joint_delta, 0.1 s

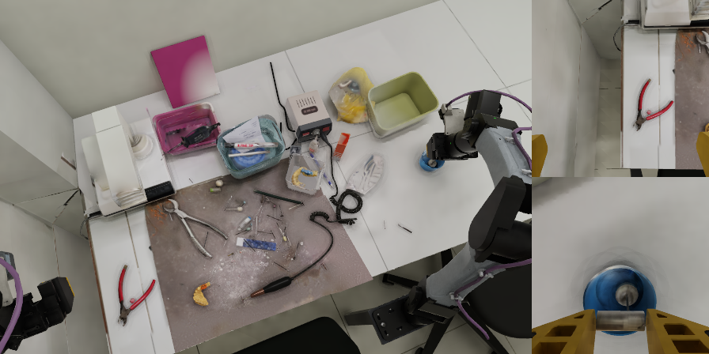R joints -37 107 78 -44 -4 -17, 333 -567 76, 27 -12 -96, -35 -94 2, 27. L joints 13 76 98 -82 6 12, 276 372 317, 50 1 -86, 0 -100 -2, 93. Camera 90 23 959, 36 -14 -92, -36 -93 0

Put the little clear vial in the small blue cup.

R502524509498502501473
